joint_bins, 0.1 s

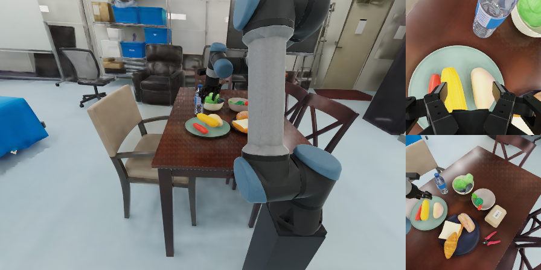R joints -170 -67 97 -134 -87 -27, 627 259 158, 24 9 -97, 59 -80 7, 66. Camera -387 317 502, 87 -3 -49, -1 -100 5

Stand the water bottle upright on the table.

129 137 106 143 127 137 199
